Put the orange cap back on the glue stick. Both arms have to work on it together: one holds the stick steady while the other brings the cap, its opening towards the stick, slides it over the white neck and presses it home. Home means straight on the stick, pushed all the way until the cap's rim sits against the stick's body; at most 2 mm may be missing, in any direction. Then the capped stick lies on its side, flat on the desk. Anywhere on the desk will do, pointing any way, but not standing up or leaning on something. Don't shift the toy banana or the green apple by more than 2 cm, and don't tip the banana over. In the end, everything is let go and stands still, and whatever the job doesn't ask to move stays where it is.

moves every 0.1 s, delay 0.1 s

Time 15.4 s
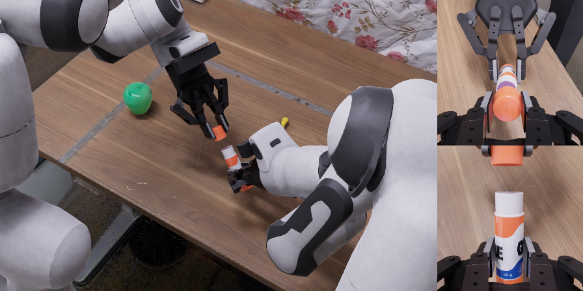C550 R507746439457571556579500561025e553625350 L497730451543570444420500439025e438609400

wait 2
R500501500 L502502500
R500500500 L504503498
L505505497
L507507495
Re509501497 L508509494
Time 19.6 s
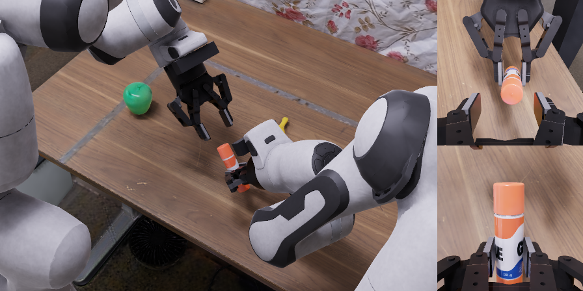C550 R506748439459576551579501562025e559625347 L496729454545570445422501437050e437609401

R506517501471502475490 L458486552500503502500
R508513504470503473490 L468498542499504503500
R509511504472504474490 L482509527498505503500
R508511505474504475490 L491514516498505503500
R507511506480504480490 L495516510498505503500
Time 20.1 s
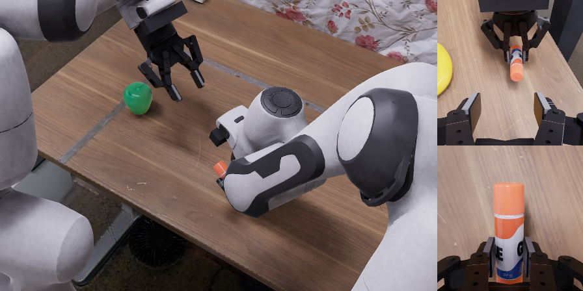C550 R506757436483597517577503564025e554623348 L483719469547570447423502436050e433610404

R507512507485504484490 L495514507499505502500
R508516509491505489490 L495511506499505502500
R510521508495505493490 L495510506499505502500
R510521508498505496490 L496509506499504502500
R510518508499505496490 L498507506500503501500
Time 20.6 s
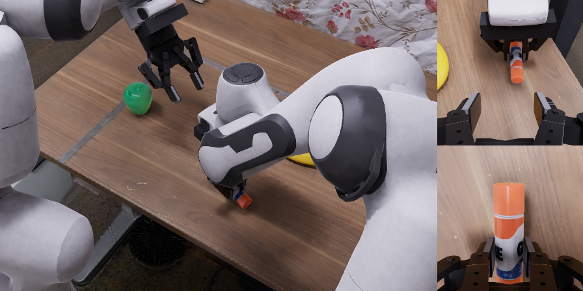C550 R505760436497600500577503564025e548625353 L482722470545570445422500438050e434612406

R510512509501505496490 L499505504
R509508511501504496490 L499501501
R509504511502504495490
R508503511502504495490 L499497498
R508503511502503495525 L499497498
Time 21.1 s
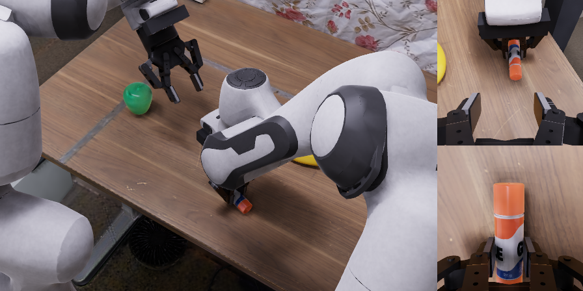C550 R506763435496600498578505563025e549627355 L482724472543571443420500440050e435614409

R509503510502503495525 L499497498
R508501509502503495525 L499497498
R506498506502502496517 L499497498
R504485503501501498505 L499497498
R504472501 L499497498
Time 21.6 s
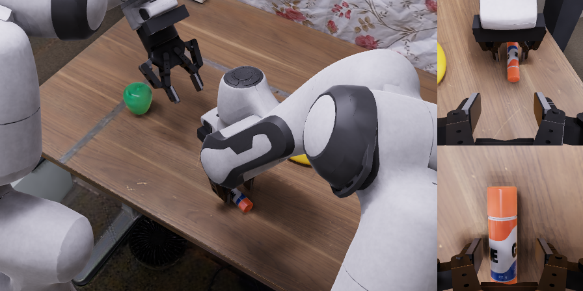C550 R507763438499600500579501561050e547627355 L482724472543571443420500440050e435614409

R504459499 L499497498
R505448496 L499498498
R505450493 L499499497
R507457490 L499501497
R507473488 L499501497
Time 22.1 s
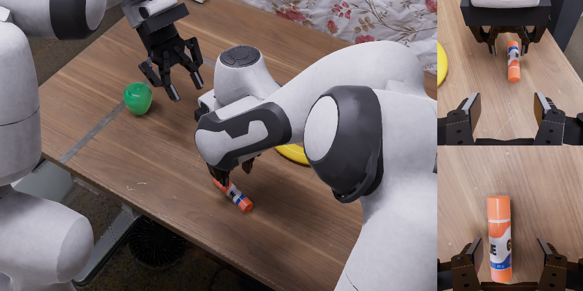C550 R506751441500600502580499560050e546623352 L482723472543571444420500440050e435613409

R506486486
R505494485
R505497484497499501500
R505497485497499501500
R505496487
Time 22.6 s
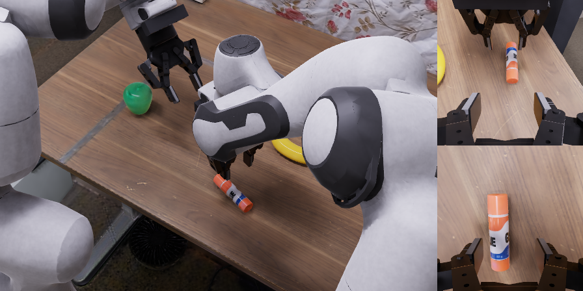C550 R507747441500600501580499560050e545620349 L482723471543570443420500439050e435613408

R504495491
R502495495
R500496498
R499498500
hold
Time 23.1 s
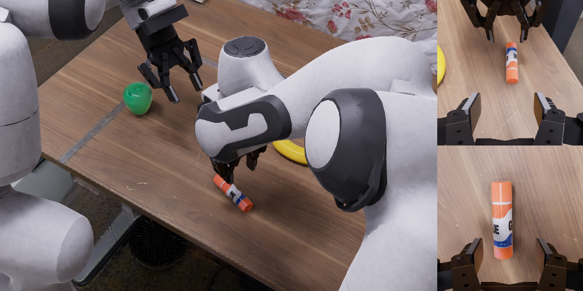C550 R508746438500600500580500561050e546619347 L482723471543571444420500439050e435613408

R499502502
R499502502
R499502502
R499502502
R499502502
R499502502
R499502502
R499502502
R499502502
R499502502
R499502502
R499502502
R499502502
R499501502
R499500503
R499500503
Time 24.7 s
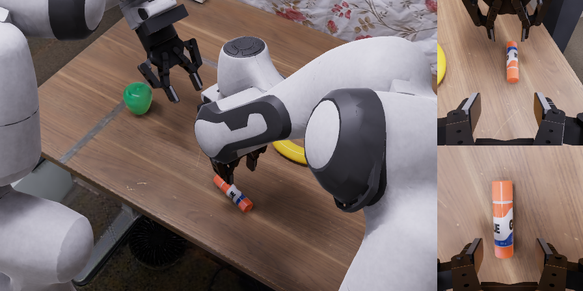C550 R508746437500600499580500561050e546618346 L482723471543571444420500439050e435613408

R499500502
hold
hold
hold
hold
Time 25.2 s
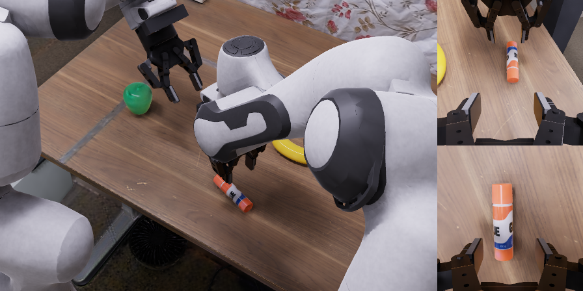C550 R508746438500600500580500561050e546619347 L482723471543571444420500439050e435613408

hold
hold
hold
hold
hold
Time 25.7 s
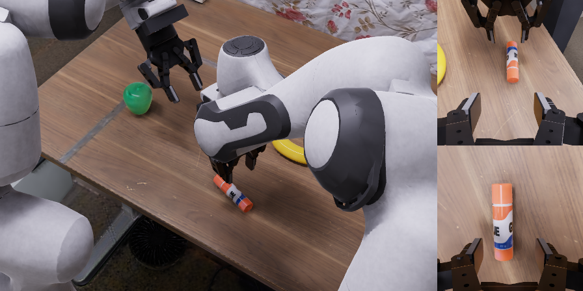C550 R508746438500600500580500561050e546619347 L482723471543571444420500439050e435613408

hold
hold
hold
hold
hold
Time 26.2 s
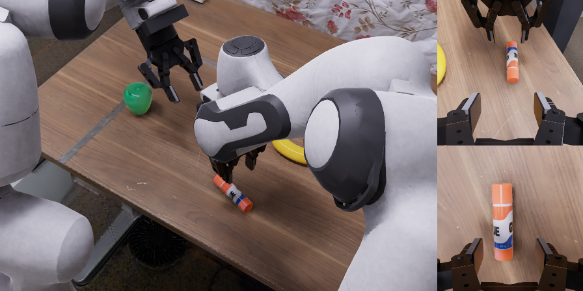C550 R508746438500600500580500561050e546619347 L482723471543571444420500439050e435613408

done
